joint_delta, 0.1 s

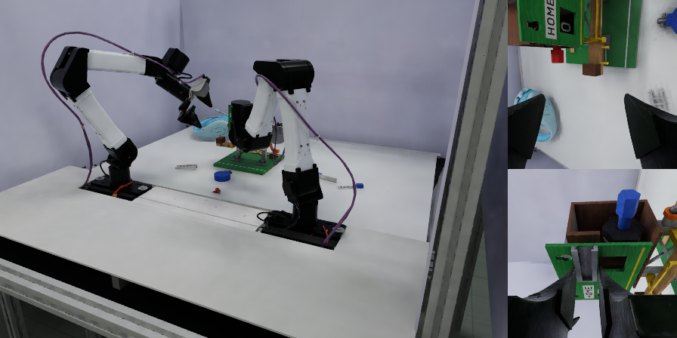R joints 60 102 35 68 60 90, 319 -10 180, 100 0 0, 0 2 -100, 24. L joints -20 60 51 -34 27 71, 275 157 192, 46 -65 -60, -80 -2 -59, 89. Camera -878 -591 513, 84 41 -36, 44 -90 0

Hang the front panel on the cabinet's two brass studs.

R495521510505496492484 L500500500500500500501
